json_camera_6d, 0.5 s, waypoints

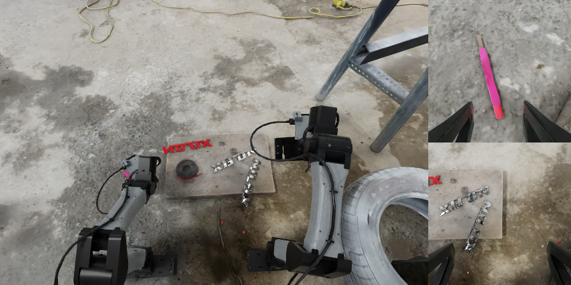R 244 20 766, -5 3 100, 100 -4 5, 98. L -295 143 970, -42 0 91, 78 -51 36, 52. Camera 949, 1 -53 -85
{"right": {"position": [0.244, 0.020, 0.766], "rotation": [-0.039, -0.999, 0.028, 0.998, -0.038, 0.046], "gripper": 0.098}, "left": {"position": [-0.295, 0.143, 0.970], "rotation": [-0.464, -0.860, -0.211, 0.781, -0.510, 0.361], "gripper": 0.052}}

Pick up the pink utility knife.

{"right": {"position": [0.244, 0.020, 0.766], "rotation": [-0.039, -0.999, 0.028, 0.998, -0.038, 0.046], "gripper": 0.098}, "left": {"position": [-0.299, 0.160, 0.996], "rotation": [-0.562, -0.742, -0.364, 0.599, -0.669, 0.439], "gripper": 0.049}}
